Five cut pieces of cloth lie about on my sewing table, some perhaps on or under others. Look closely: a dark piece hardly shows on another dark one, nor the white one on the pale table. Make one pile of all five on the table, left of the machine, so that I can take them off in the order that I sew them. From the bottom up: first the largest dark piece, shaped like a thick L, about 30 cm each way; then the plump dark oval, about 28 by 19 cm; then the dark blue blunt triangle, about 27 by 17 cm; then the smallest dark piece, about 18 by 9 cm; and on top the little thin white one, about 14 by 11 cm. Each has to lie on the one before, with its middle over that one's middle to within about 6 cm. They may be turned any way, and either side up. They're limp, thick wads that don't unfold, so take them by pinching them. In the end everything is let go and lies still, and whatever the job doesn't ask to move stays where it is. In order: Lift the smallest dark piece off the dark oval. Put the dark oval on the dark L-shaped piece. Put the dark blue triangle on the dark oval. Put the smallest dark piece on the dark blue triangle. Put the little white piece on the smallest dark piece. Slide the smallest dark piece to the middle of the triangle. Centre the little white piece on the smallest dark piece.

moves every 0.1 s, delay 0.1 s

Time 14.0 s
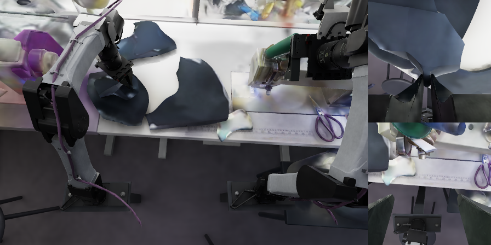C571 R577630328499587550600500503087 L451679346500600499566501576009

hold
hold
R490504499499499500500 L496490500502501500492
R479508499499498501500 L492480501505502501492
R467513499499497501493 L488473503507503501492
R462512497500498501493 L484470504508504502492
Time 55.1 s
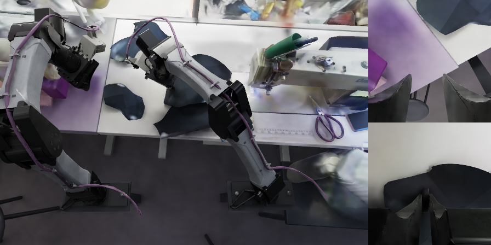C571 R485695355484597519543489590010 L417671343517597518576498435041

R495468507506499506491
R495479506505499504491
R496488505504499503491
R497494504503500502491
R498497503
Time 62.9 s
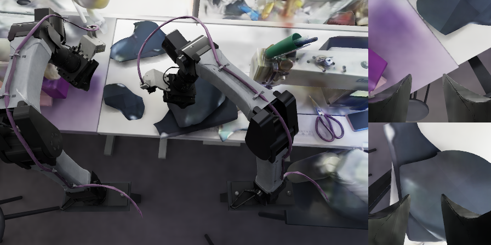C571 R496677329462592486486509599042 L417671343517597518576498435041

R499480506506498504500
R499482505505499503500
R499484504505500503500
R500489503503500502500
R501496502
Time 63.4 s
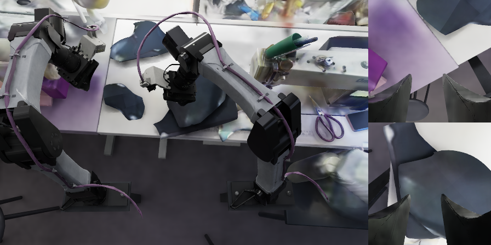C571 R495673330460591490484504599042 L417671343517597518576498435041

R500501502
R500502500
R500502500
R500502500
R500502500
R500502500
R500502500
R500502500
R500503500
R500503500
R512501497500504499500 L504502509503506501500
R524499494499509498500 L507504519506512502500
R538497489499514498500 L509505523506516502500
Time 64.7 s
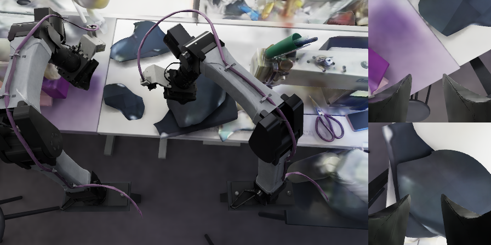C571 R497672330459591491485504599042 L417671344517596520575500434041

R544492488500517498500 L512506522505518502500
R545491487500518498500 L513504524507518502500
R544494487500518498500 L514499527509518502500
R544497487499518497500 L514498526509518501500
R545498486499518497500 L515499527508519501500
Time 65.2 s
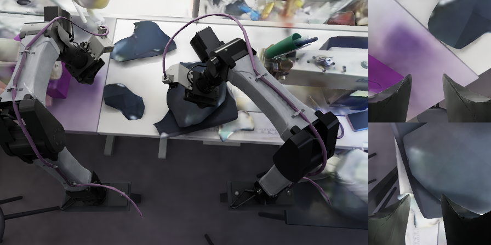C571 R513669326460592499506504600042 L419674352518596524562508422041

R531500490499513498500 L513497520506514500500
R531500489499513498500 L513497521507515500500
R535501487498514497500 L514497523508515500500
R544500485498517497500 L516497527509517500500
R532500488499512497500 L515497520506514499500
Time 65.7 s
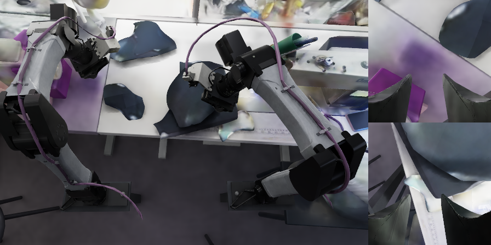C571 R528666322462592506525504597042 L421676359520594527548515413041

R531500487499512497500 L515497521507514499500
R535502485498514497500 L515497524508516500500
R544501483497517497500 L517498527509518500500
R531501488498512498500 L516498520506514499500
R530502488498511498500 L516497520506514499500
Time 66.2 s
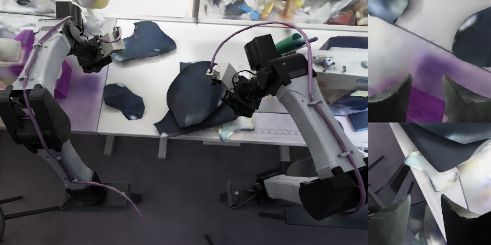C571 R542664318466593514543503590042 L424678366523593530533522408041

R534503485497513497500 L516496523508515500500
R542502483498516497500 L518497526509518500500
R529502488499511498500 L516497519507514499500
R529502487498510498500 L516498520507515499500
R533503485497511498500 L517497523508516499500
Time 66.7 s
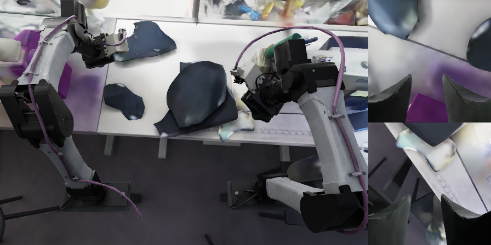C571 R555661314470594519559502581042 L426679372526591533519529406041

R541502484498514497500 L519498527508518500500
R528503488499508497500 L518498520506514499500
R528503488498508497500 L518497521507515499500
R531503486497509498500 L518496523508516499500
R535502486498511498500 L518496525509517500500
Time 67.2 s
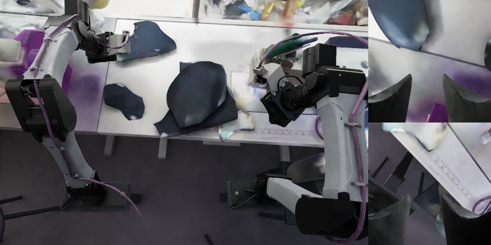C571 R568660310476594522573502569042 L428680379530589534504535406041

R524501490500507498500 L518497519507514499500
R518501492500504498500 L518497520507515499500
R515501493500503498500 L519497522508516499500
R514501494500503498500 L519498522508516499500
R512500494500503499500 L518498519507515499500
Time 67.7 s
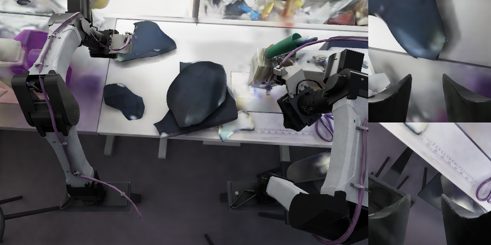C571 R578660307480595524580502560042 L431682386534587536489541410041

R507500495 L518496517506513499500
R504500497 L517495515506511499500
L517496513505510499500
L516497513504510499500
L516497514505510498500
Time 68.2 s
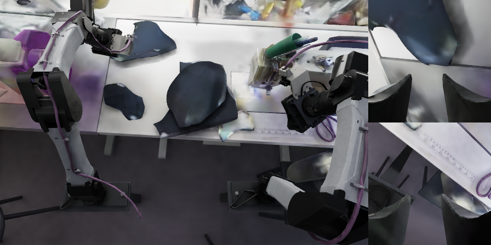C571 R580660306481595524582502558042 L433682391537586536478546414041

L515497510504509498500
L514497506502507498500
L513495506502505498500
L513495504502504497500
L513497503501504497500
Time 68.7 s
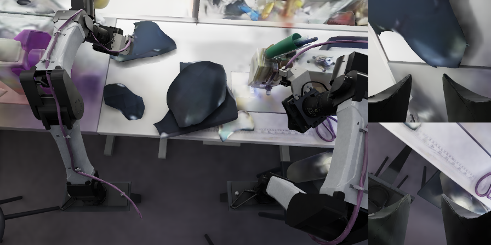C571 R581659305481595525582501558042 L434683393538585537473548417041

L512497502501504497500
L510497502501503498500
L507498501
L503499501
hold
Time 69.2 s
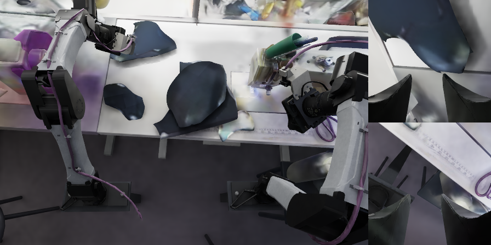C571 R581659305481595525581501558042 L437682394542583536471550418041

hold
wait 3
L499508501497498508500
L498517503494497515500
L497524505493496522500
L493527506493495525500
